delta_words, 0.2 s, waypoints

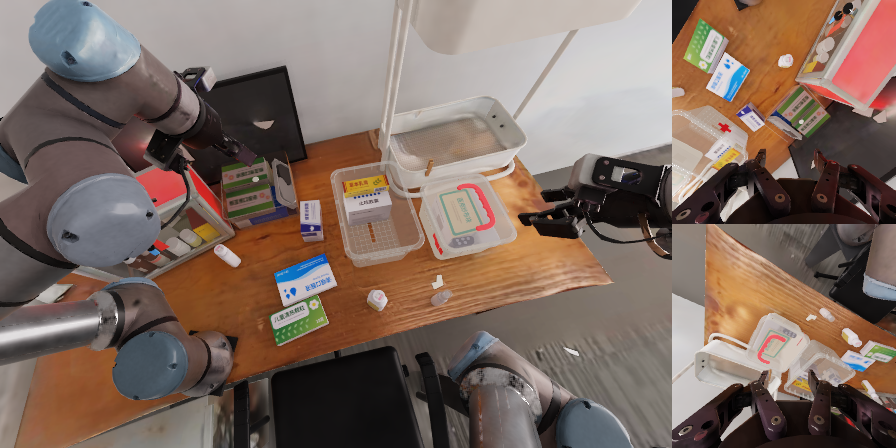R 338 426 237, -29 86 42, -77 5 -63, 64. L -239 412 386, 7 92 38, -84 -16 53, 77. Camera 755, -5 89 45, 100 6 0

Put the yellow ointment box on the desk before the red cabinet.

R left 101 down 70 near 5 tipaway 1 ccw 27 tipright 1 close 15 L right 108 down 52 away 17 tipnear 2 cw 16 tipleft 8 close 7
